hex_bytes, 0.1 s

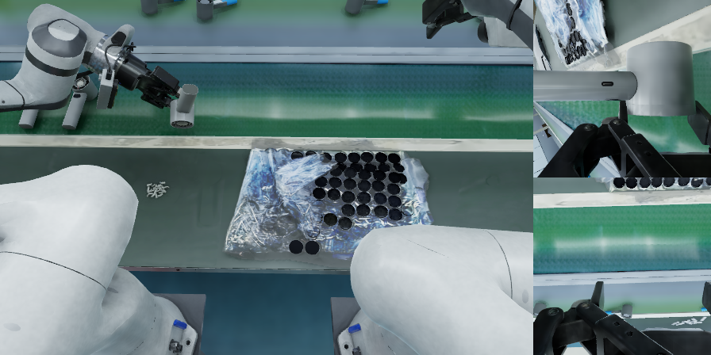R 276 321 464, -1 88 47, -100 -3 4, 88. L -206 632 644, 81 55 -19, -48 82 32, 58. Camera 717, -1 83 56, 100 1 0

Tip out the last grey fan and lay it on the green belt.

8008008008008008000007A58247F07E07BF8D1CBA
